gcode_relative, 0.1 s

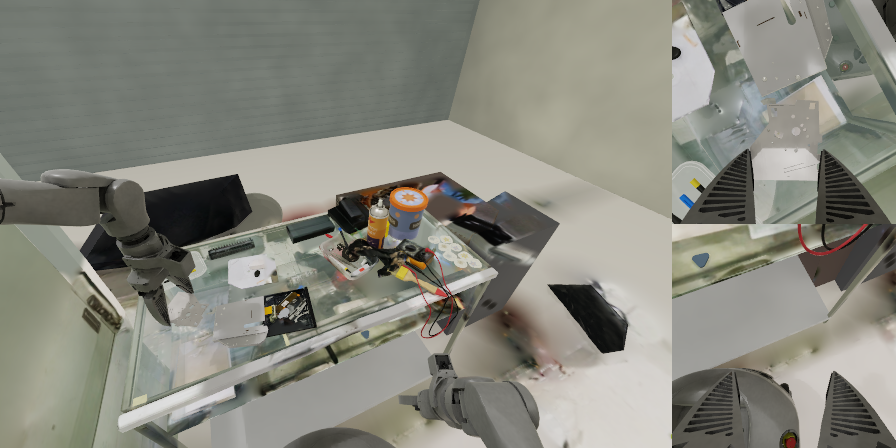R 331 -226 -191, 33 0 -95, 0 -100 0, 119. L 465 431 45, 0 0 -100, -99 16 0, 88. Base. Camera 52 24 655, 78 0 -63, 0 -100 1

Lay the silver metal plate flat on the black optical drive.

T2 G91 G1 X0.5 Y-10.8 Z1.0 A-0.2 B0.1 C-1.7 S82.2
